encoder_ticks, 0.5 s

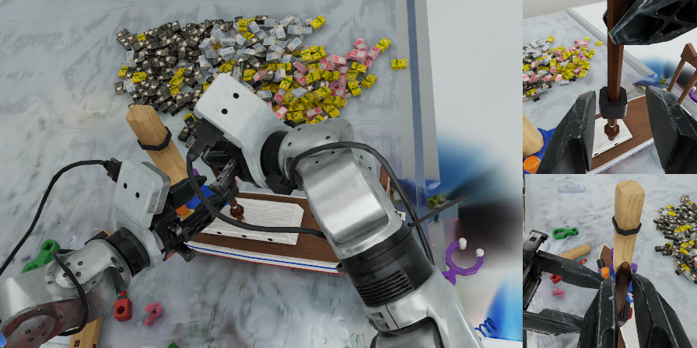R joints -39 -26 13 -17 20 55 46, 321 0 272, 35 83 -43, 92 -39 -1, 10. L joints -16 32 -30 -36 -36 39 18, 303 12 228, 81 -52 -28, -54 -84 1, 33. Camera 0 -198 717, 53 25 -81, 14 -97 -21
1605,1752,2192,1849,2273,2670,2574,10,1871,2413,1707,1633,1633,2490,2251,33

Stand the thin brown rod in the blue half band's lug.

1605,1752,2192,1849,2273,2670,2574,0,1844,2389,1696,1675,1643,2486,2251,34
